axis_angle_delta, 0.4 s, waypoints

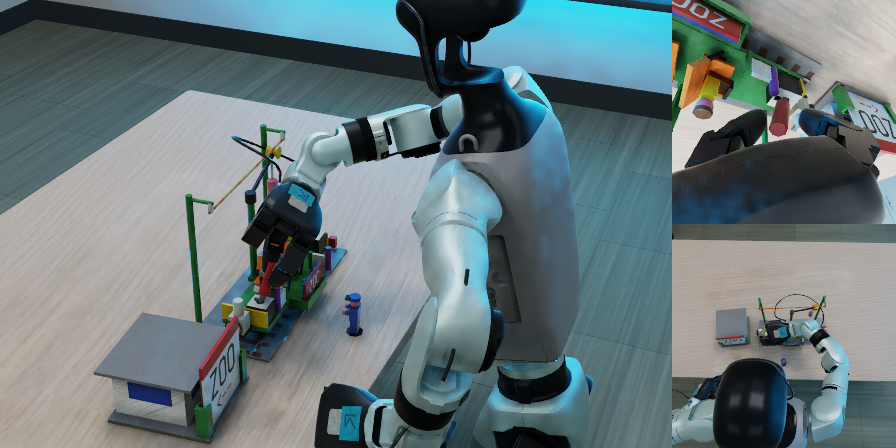R 289 22 105, 31 33 -89, -59 80 10, 29, tips -11 63 126, -11 100 124, -47 42 56. L 62 184 60, -6 -82 -57, 100 -7 0, 30, tips 11 60 126, 12 98 130, 46 40 54. Camera -291 1056 861, 37 -79 -50, -91 -42 0

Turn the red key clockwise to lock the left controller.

right position: 0.1 0.0 0.1; rotation: -0.92 -0.35 0.17 0.5; gripper: 2.3; index: 0.0 -0.1 0.0; middle: 0.0 0.0 0.0
left position: 0.0 0.0 0.0; gripper: 3.6; thumb: 0.0 0.0 0.0; index: 0.0 0.0 0.0; middle: 0.0 0.0 0.0
